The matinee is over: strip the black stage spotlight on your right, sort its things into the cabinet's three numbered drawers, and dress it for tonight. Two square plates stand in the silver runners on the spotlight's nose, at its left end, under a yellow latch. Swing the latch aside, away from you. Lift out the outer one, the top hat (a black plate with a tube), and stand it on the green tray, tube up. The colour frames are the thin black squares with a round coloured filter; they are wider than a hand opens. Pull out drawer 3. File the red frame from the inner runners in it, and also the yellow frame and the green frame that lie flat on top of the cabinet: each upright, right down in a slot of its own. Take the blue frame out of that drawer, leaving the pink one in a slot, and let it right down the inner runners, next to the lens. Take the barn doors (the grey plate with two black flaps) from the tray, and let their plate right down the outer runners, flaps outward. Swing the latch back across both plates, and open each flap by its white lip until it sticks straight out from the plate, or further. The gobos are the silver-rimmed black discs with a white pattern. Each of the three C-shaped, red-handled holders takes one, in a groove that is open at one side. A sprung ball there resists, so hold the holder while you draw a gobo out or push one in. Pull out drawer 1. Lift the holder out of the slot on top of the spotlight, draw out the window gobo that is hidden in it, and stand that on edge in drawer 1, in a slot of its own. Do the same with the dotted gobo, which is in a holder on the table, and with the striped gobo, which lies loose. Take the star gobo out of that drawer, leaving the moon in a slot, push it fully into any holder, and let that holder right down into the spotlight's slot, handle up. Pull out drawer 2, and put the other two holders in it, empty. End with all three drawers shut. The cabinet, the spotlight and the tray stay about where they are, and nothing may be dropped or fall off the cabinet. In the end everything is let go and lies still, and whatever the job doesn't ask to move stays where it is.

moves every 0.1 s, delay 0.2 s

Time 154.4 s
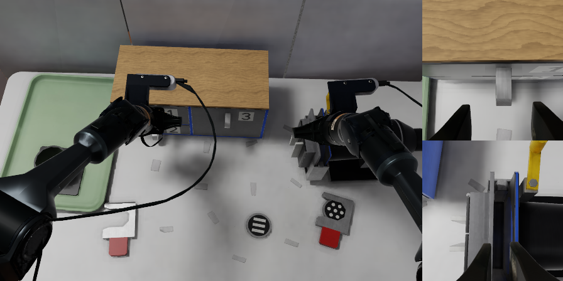C564 R557694356497588547599498511012 L463705365501587550600500498040

R515494538500470500508
R515493538502468501500
R511494530503473502500
R507494522504479502500
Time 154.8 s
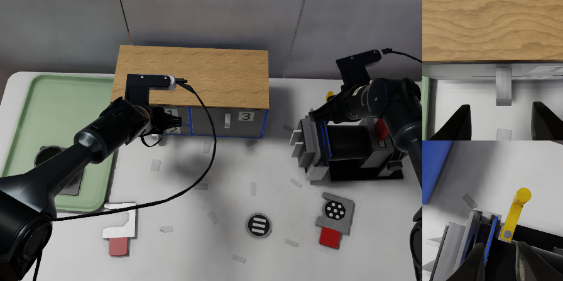C564 R564693369484589543592498539022 L463705365501587550600500498040

R501495511503487502500
R498495505502493501500
R497495502501497501500
R497495502
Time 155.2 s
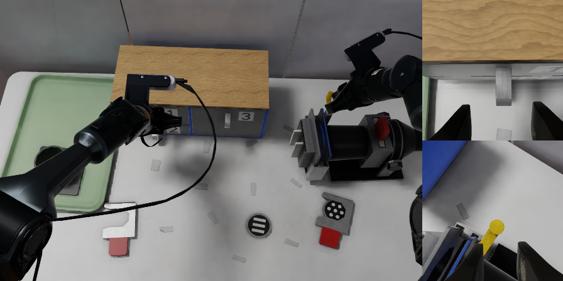C564 R566693374475588541584499554022 L463705365501587550600500498040

R498495502
R498496502
R498497501
R499498501
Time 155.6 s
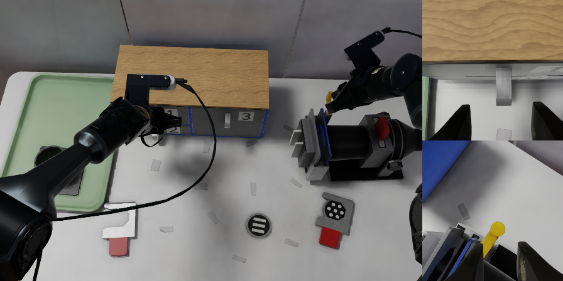C564 R566692374474587541584499555022 L463705365501587550600500498040

hold
hold
hold
hold
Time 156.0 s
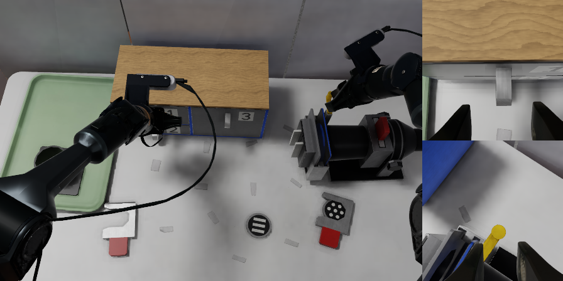C564 R565692375474587542584499555022 L463705365501587550600500498040

R498506502
R496511505
R494518509
R492522512
R492519511501499500492
R492515508501499500492
